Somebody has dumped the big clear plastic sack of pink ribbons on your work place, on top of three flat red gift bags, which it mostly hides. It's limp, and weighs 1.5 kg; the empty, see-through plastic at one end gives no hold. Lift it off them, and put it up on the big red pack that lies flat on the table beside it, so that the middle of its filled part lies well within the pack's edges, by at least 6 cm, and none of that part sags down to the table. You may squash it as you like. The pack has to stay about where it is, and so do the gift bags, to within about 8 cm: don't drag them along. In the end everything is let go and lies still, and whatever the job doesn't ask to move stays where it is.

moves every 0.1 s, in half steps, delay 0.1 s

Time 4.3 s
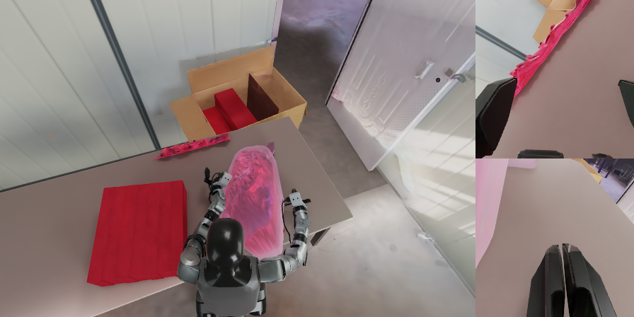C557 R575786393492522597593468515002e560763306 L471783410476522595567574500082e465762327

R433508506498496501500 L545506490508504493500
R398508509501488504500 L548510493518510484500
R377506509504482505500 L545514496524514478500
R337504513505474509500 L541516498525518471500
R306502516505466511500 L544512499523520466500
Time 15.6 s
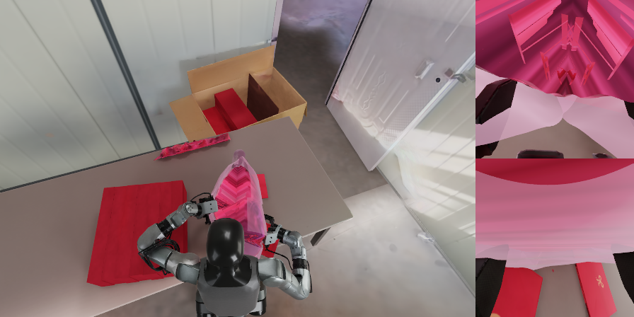C557 R522776346416527546514428568080e561766279 L477778353566571526519518404082e419740312

R493510492497496497500 L512524450478510496500
R493510492 L512524450478510496500
R493508492 L512524450478510496500
R493508492 L512522452478512496500
R493508492 L512524450478512496500
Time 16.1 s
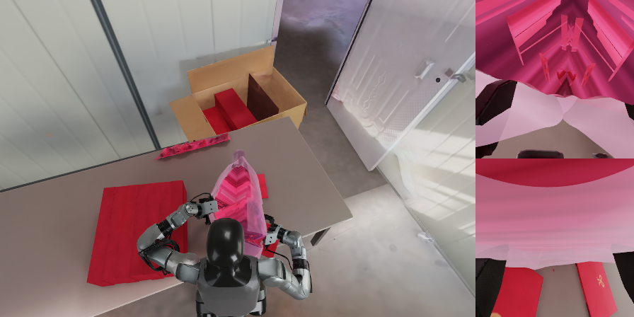C557 R522776346416527546514428568080e561765279 L477778353566570527520518404082e419740312

R493508492 L512524450478512496500
R493508492 L510524451478512496500
R493508492 L510524451479512498500
R493508492 L510524451479512498500
R493508492 L510524451478512496500
R493508492 L510524451478512496500
R500500500500500500500 L500500500500500500500
hold
L499504496
L487506493493500498500
L487506492491500499500
L489506491491500499500
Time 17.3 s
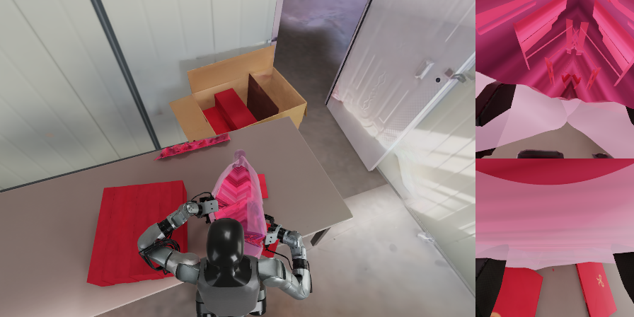C557 R522776346416528546514428568080e561766279 L477777355565570528519521404082e420740312

R499504496 L490506488491500499500
R499504496 L491506490491500499500
R484504501518492497500 L508500470481496491500
R468504506536484495500 L525494452468492485500
R449502512551478495500 L541482435452488475500
